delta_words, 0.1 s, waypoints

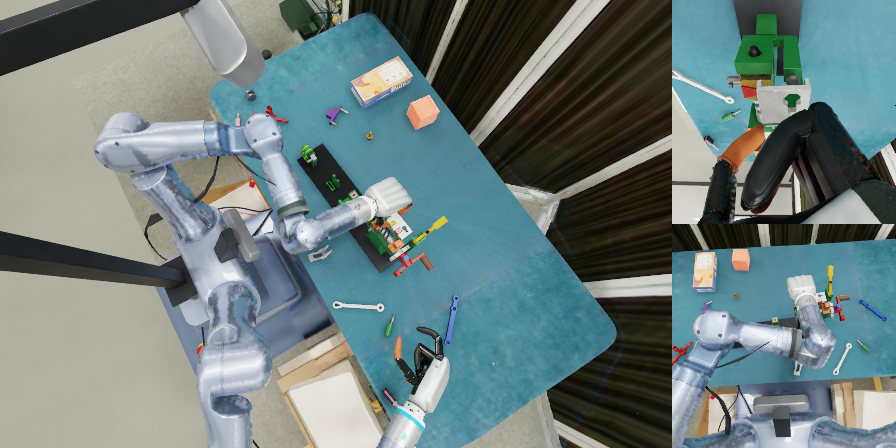R 157 750 -64, -41 0 91, 91 0 41, 39, tips -39 91 118, -59 124 141, -43 77 79, -57 76 66, -73 78 56. L 147 836 217, 30 86 -41, 81 0 59, 34, tips 14 92 122, 35 127 142, 30 83 80, 44 81 69, 59 84 56. Camera 1051, 0 97 24, 100 0 0

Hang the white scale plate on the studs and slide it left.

R right 0 tipaway 0 open 3t501501498i500499500 L down 4 away 1 tipaway 0 close 34t500500500i500500500
